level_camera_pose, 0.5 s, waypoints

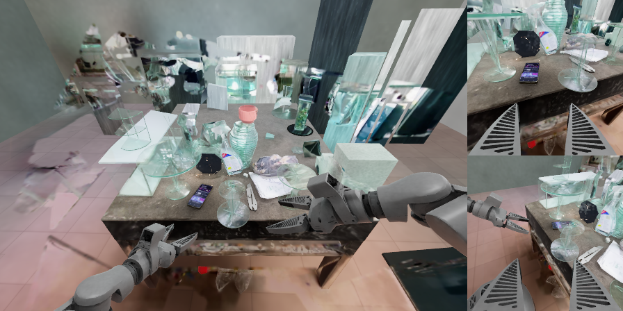R 128 484 356, -67 64 37, 48 0 88, 98. L -195 649 405, 29 53 80, 94 0 -34, 93. Base. Camera 725, 0 59 81, 100 1 0
R532621339433564537548500588098 L451662351529553580594500466093 B500500500

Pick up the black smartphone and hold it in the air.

R532621339433564537548500588100 B524502500
